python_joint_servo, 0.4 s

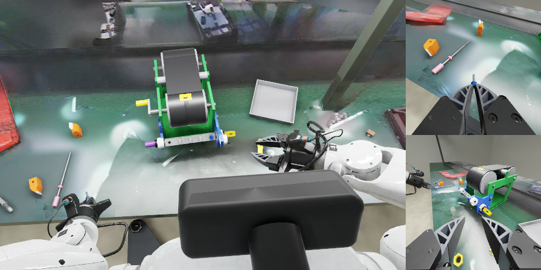R joints -57 -12 13 -111 52 -9 16, 361 -131 169, 44 79 -44, 87 -49 0, 35. L joints 79 -10 -11 -117 -90 -34 46, 282 376 44, 67 25 -70, 43 -90 9, 11. Camera 11 48 872, 50 -3 -87, -5 -100 0
right.servo_j([-0.994, -0.207, 0.229, -1.931, 0.900, -0.165, 0.282])
right.gripper.move(0.035)
left.servo_j([1.386, -0.178, -0.184, -2.040, -1.573, -0.591, 0.800])
left.gripper.move(0.011)

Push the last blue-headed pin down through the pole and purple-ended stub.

right.gripper.move(0.036)
left.servo_j([1.322, -0.495, -0.530, -2.172, -1.923, -0.348, 1.065])
left.gripper.move(0.000)
